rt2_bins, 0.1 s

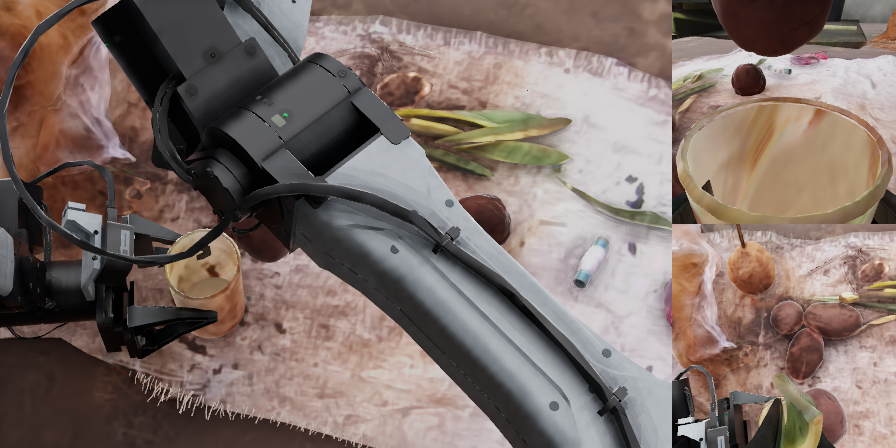R 307 72 291, 67 22 -71, 11 -97 -20, 6. L 285 123 58, 27 -96 -4, -96 -27 1, 68. Camera -100 -69 841, 51 9 -86, 17 -99 0

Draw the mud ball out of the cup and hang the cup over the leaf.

0 131 116 123 128 129 127 255 131 128 133 125 139 128 85
